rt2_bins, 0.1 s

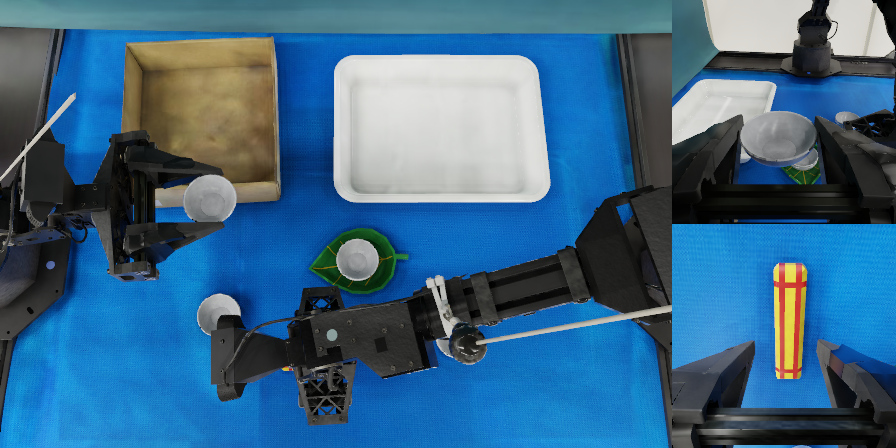R -121 16 29, -1 0 -100, 100 7 -1, 46. L 31 138 210, 11 -99 0, -99 -11 0, 53. Camera -167 5 798, 28 0 -96, 2 -100 0

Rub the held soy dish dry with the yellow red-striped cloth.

0 128 128 126 128 128 128 89 128 128 128 128 128 128 209
